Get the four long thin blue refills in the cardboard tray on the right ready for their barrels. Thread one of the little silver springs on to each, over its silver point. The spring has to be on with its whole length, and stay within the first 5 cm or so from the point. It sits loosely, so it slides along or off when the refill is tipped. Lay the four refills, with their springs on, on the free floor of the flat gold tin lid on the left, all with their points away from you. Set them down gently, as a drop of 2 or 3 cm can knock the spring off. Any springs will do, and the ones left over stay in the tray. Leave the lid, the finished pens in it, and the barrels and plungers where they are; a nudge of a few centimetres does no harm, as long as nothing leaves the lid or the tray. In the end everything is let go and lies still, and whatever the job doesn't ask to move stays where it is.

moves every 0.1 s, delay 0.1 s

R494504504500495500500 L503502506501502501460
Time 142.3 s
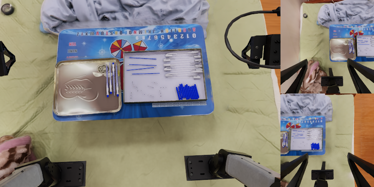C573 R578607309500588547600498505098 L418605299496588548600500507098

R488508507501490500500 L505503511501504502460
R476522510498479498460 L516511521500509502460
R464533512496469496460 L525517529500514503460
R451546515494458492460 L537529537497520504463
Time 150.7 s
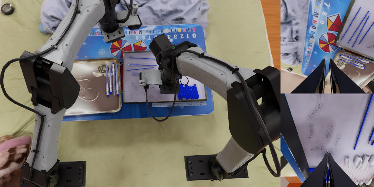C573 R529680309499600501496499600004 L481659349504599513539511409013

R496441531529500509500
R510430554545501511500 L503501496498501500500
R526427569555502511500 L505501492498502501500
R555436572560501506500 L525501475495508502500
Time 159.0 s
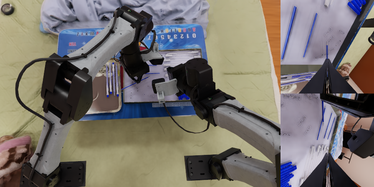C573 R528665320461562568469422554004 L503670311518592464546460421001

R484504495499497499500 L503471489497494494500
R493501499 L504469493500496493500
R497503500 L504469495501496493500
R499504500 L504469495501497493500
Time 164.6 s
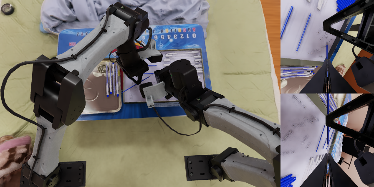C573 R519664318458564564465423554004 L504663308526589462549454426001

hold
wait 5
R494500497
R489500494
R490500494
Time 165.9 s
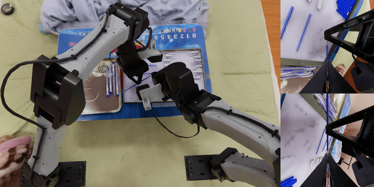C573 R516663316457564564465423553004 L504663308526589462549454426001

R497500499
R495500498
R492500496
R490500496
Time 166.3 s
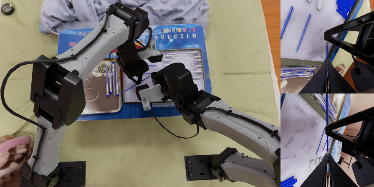C573 R515663316458564564465423554004 L504663308526589462549454426001

R489500496
R491500497
R494500499
R495501500
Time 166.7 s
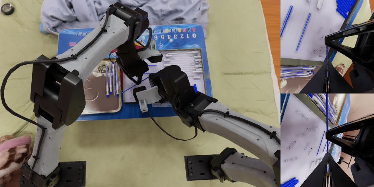C573 R514663314459564565465423554004 L504663307525589462549454426001

R495501500
R495501500
R495500500
R495500500
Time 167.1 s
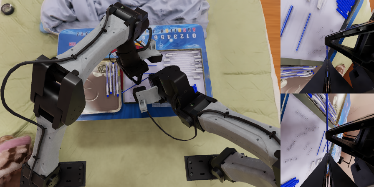C573 R513663314459564565465423554004 L504663307525589462549454426001

R496500500
R497500499
R497500499
R498500499
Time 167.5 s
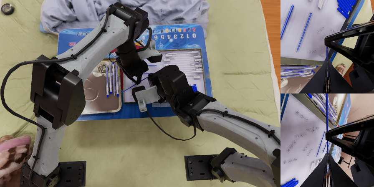C573 R513663314458564565465423554004 L503663308525589462549455425001

R498500499
R498499499
hold
hold
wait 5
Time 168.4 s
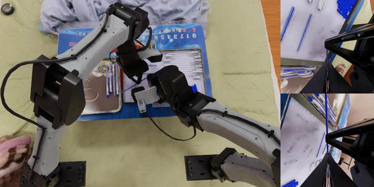C573 R512663314457564564465423554004 L504663308525589463549455425001

R502500501
R502500501
R502500501500501500515
R502500501500501500515
R502501501500501500509 L499500498
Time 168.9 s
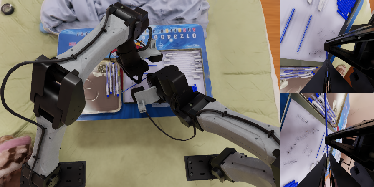C573 R512663314456564564465423553013 L504663308526589463549455425001

R503501501 L498500497
R504502501 L498500498
R504502501 L498500498
R508504495498502497500 L498500498
R511505489496501496500 L498500498
R512498485497500497500 L498500498
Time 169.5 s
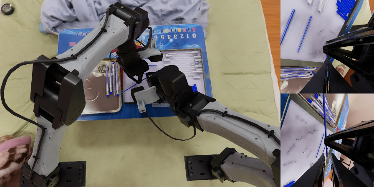C573 R512663314456564563466423554018 L504663308526589463548455425001

R511491483498499500500 L498500498
R514492488 L498500499
R518498493498499500500
R530516495493502493500 L514497522513499488500
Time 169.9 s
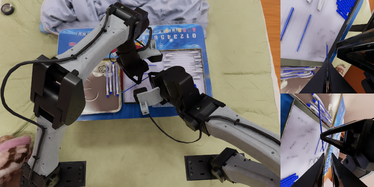C573 R513657312454561565468421552018 L504663308526589462549454426001

R542529495489506486500 L530495544527499476500
R536534489480508480495 L514481554541492468500
R527534485472510476495 L494457559552485463500
R510522490464515476500 L453437554560469467500
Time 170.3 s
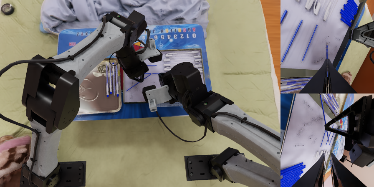C573 R523662313465572561465430562015 L504668312538590477546460421001

R499513491458519477500 L429427554566457472500
R488507499456524482500 L406442539561444483500
R485505503455528486500 L390460526553434492500
R482513511459529491500 L395475517539435498500
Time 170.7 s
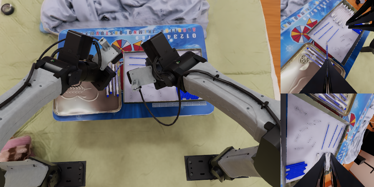C573 R514661320486591538468459586014 L478659313548580537573487433001

R480520515463529495500 L406482514529439501500
R483529519473525498500 L431482516520451501500
R488534522481521500500 L447486513513461500500
R501533505485514498500 L466494504502474500500
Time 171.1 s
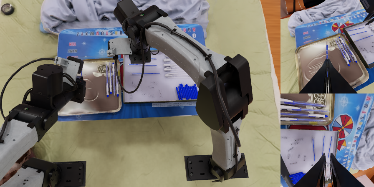C573 R500666336492598517494483598014 L452660311513571569598501482001

R508528492487508496500 L476504493492484501500
R511520483489504496500 L485510485480490502500
R509513485491501496500 L489509485472494503500
R508512486492500497500 L493507491467495503500
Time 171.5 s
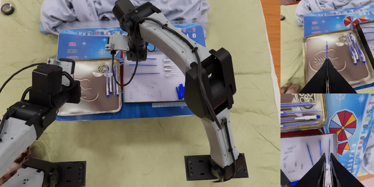C573 R500670337493599513501487599014 L447663307504580559600500493001

R508512487492500496500 L494509492463496502500
R508512487492500496500 L496513499465497502500
R509512487492500496500 L497515505469497502500
R507510489494500497500 L498516512479498501500
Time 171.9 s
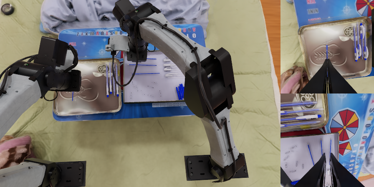C573 R500671336494599510501490599014 L447666309502597526600499496001

R505506493496500498500 L499516518487498501500
R504503496 L497513511494499501500
R503502497 L497510505497499501500
R502502498 L496505501
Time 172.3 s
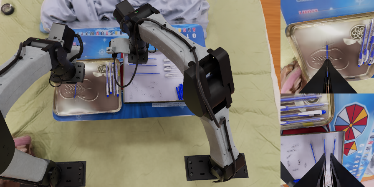C573 R502673334496600507501493600014 L447672313501600508600499498001

R501502499 L496502502
R500502499 L496501503
L496501503
L496501503
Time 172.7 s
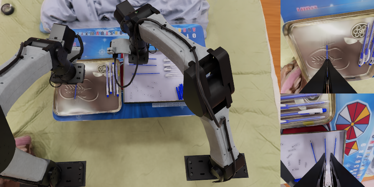C573 R502673334497600506501494600014 L447673312501600507600499498001

L496501503
L497501503
L498501502
L499501502
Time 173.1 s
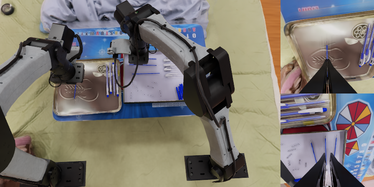C573 R502673334497600506501494600014 L446673312501600508600499498001

hold
hold
hold
hold
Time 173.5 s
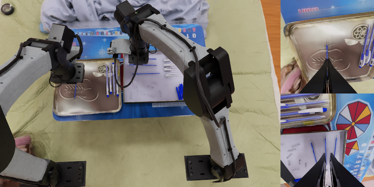C573 R502673334497600506501494600014 L446673313501600508600499498001

hold
R500502501 L499503499499500501500
R501505501 L499505498498500501500
R503510498498502499500 L499511496496500501500
R505514496497502498500 L498516495494500501500
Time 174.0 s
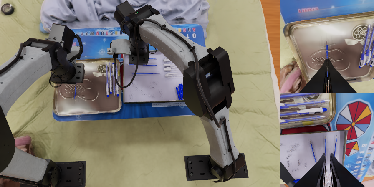C573 R502674334497600506501495600014 L446673313501600508600499498001

R505517496496502498500 L498518494493500502500
R505517497496502498500 L498517494494500501500
R503512499497502498500 L499511496496500501500
R502508500 L499506497
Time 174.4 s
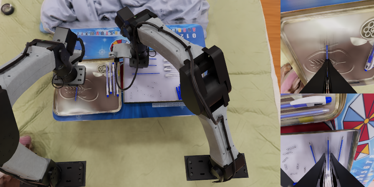C573 R504680332500600501502499600013 L446678311500600502600500498001

R501503500 L499503499
R501503500 L499503499
R501503500 L499503499
R501503500 L499503498
R501503500 L499502498
R501503500
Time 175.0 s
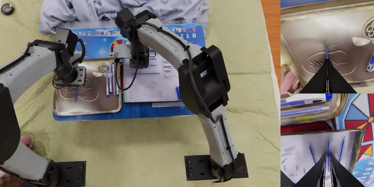C573 R504680332500600501502499600013 L446679311500600501600500498001

R501503500
R501503500
R501503500
R501503500
R501503500500501500495 L500500500499500500514
R501503500500501500495 L500500500499500500513
R501503500499501500495 L500500501500500500508
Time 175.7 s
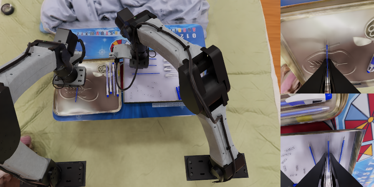C573 R504680332500600501503499600010 L446680311500600501600500499010

R502503500 L501498502
R502503500 L501498502
R502503500 L501498502
R502503500 L501498502
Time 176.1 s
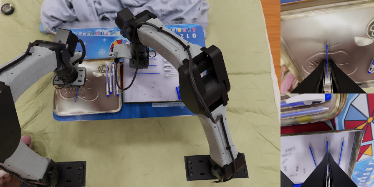C573 R503680332499600501503499600003 L446680311500600500600500499014

R502503500 L501498502
R502503500500500499496 L501498502
R502503500 L500498502
R502503499 L501498502
R502503499 L501498502
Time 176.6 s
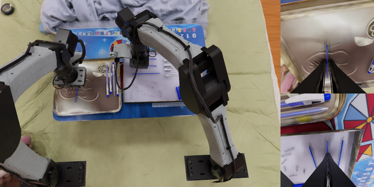C573 R504680332499600501503499600001 L446680311500600500600500499014

R502503499 L501498501
R502501499500500499509 L500497501
R502499499 L500496500
R502488498502500500500 L500487500504500499500
R502476498503500501500 L500478499507500499500
R505461493503500503500 L501467498510501498500
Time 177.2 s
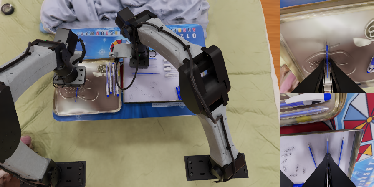C573 R504680332499600501503499600001 L446679311500600502600500499014

R507446488503501504500 L502460496512502497500
R516437483498509506500 L512468491508510498500
R522433481495517509500 L523478486504517499500
R537447478487530511500 L540492483498531501500
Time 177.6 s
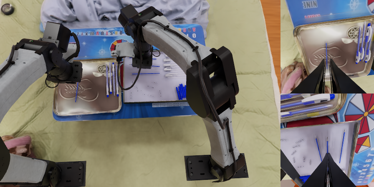C573 R507672329497600499507501600001 L447667312502599514600499495014

R548462475480539512500 L553497481496541502500
R558473474476546514500 L564498483496552503500
R562477476476550515500 L571501484495559504500
R560479477480547515500 L577504484495565506500
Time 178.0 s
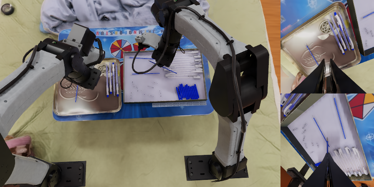C573 R525667325485597482546522586001 L464665309504599511589501455014

R556479480485543514500 L580505483495569507500
R539481483491531511500 L579505485497568506500
R525483488495521507500 L577506487499567506500
R506483494500509505500 L567510489501559505500
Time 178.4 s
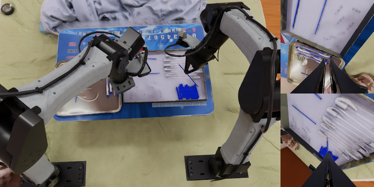C573 R547668320467591474576542550001 L493665307505600507540504408014

R497482497502503504500 L559513491502553504500
R495480499504501503500 L541515492501541503500
R495480500504500503500 L530516495501531502500
R495480500504500502500 L513515496499519502500
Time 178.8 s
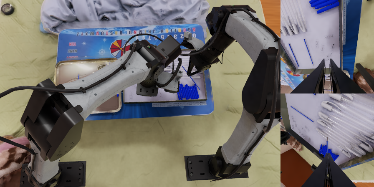C573 R549668319464589473578545545001 L513668305506600508489508401014

R495480500505500502500 L504513497498511502500
R496480500505499502500 L501509496498506502500
R497482500504499502500 L502507497498504501500
R497489499 L502506497
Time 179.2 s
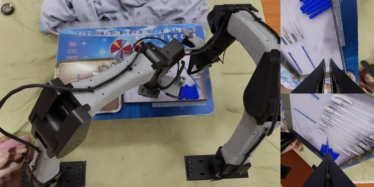C573 R548665319463590476577544545001 L514670305505600507478508403014

R498496499 L502507498
L501507497
L501507497
L501506497
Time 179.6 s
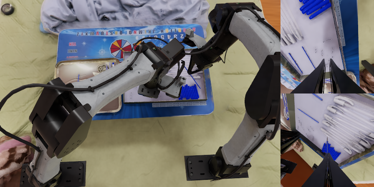C573 R548663318462589476577545546001 L514670305505600507476508403014

L501503497
L501501498
L501500498
hold
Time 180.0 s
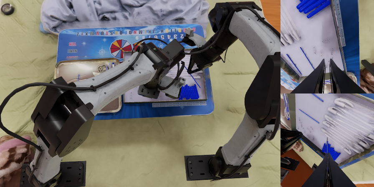C573 R548663319462590477576545547001 L514671305504600506476507403014

L501500498
hold
hold
hold
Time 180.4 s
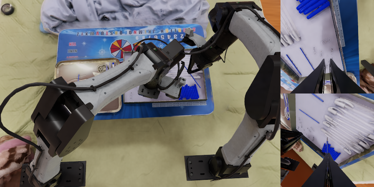C573 R548663319462590477576545547001 L515671305505600505476506403014

hold
L497503504499501502500
L495506508498502504500
L497512516498504504500
L498517523498505503500
L495519518498503504500
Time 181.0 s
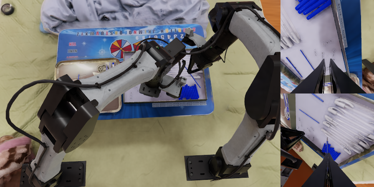C573 R548663319462590477576545547001 L515674307503600504473504404014

L494519510497502504500
L495513501497502504500
L497508500498501503500
L498503500
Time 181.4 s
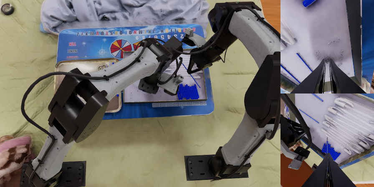C573 R548663319462589476576545547001 L514680310500600500471500404014

L498501500
L498501500
L498501500
L498501500
L498501500
L498501500
L498501500
L498501500
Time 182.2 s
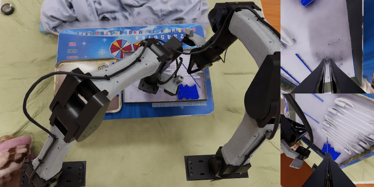C573 R548663319462589476576545547001 L514680310499600500471500404014

L498501500
L498501500
L498501500
L498501500
L498501500
L498501500
L498501500
L498501500
L498501500
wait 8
L499501500500500500495
L499501500500500500495
L499501500500500500495
L500501499499500500495
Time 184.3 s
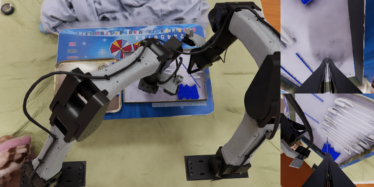C573 R548663319462589476576545547001 L514680311499600501471500404008

L500501498499500500495
L500501498
L500501498
L500501498
L500500498500500500509
L500498498
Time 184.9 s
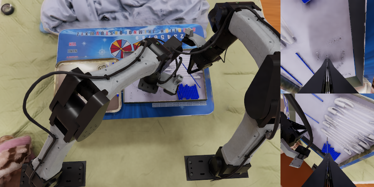C573 R548663319462589476576545547001 L514680311499600501471500404004

L501488499501500498500
L501478499503501496500
L504463504509501492500
L507449509514501487500
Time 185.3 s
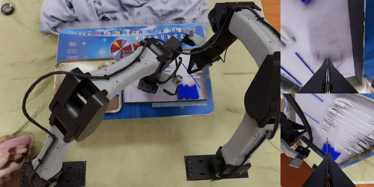C573 R548663319462589476576545547001 L512680309498600500471499404004

L507439515523502482500
L508432520530503478500
L506439523534506477500
L507447527536509477500
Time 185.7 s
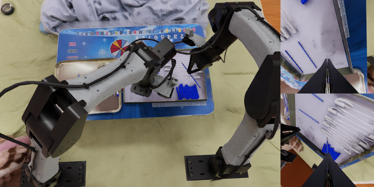C573 R548663319462589476576545547001 L507669307507599514469516406004

L512455532539512475500
L515456537541515474500
R488500494500496500500 L518453540542517472500
R476500490500491500500 L521447542543518471500
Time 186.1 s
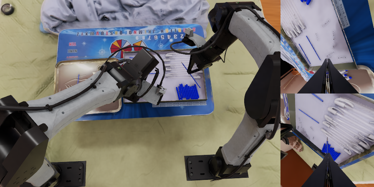C573 R547663319462590476576545547001 L503669309520592533461539416004

R454500479500483500500 L522450543540518473500
R440499470499478500500 L523453542537518475500
R444499470499479500500 L523465538531515481500
R456499475500483500500 L521476532525512486500
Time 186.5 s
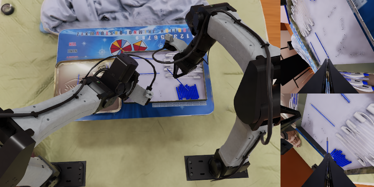C573 R532663313467590470565544561001 L500670316537578551457563435004

R479499486500492500500 L525480524518509489500
R495499495 L525486518512507492500
R502499500 L525480513510505492500
R503499500 L526473510510504491500
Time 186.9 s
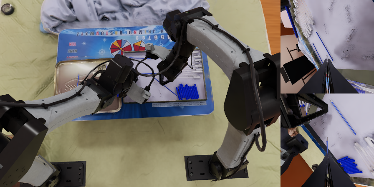C573 R523663307471590466557544569001 L501673320541573554454568443004

R503499500 L526467510510503490500
R503499500 L525466511510503489500
R502499500 L523466511509502490500
L522466513509502490500
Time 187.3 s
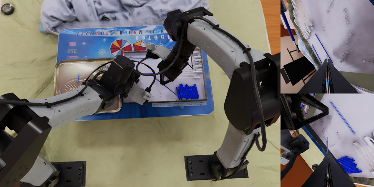C573 R523663308471590466558544568001 L502674319542573554453569444004

L521467512509502490500
L521467513509502490500
L521467512509501490500
L521467512509502490500
L519469511508501490500
